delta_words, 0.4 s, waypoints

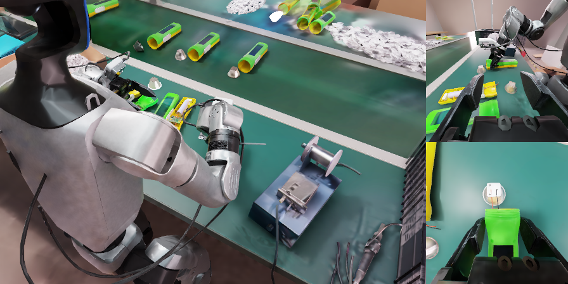R 22 605 548, 14 88 46, 97 -2 -25, 51. L -172 511 601, 89 9 -45, -45 -2 -89, 59. Camera 629, 0 74 67, 100 0 0

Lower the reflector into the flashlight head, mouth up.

R tipnear 1 close 40 L left 1 up 3 away 4 tipaway 1 ccw 1 tipright 1 open 1
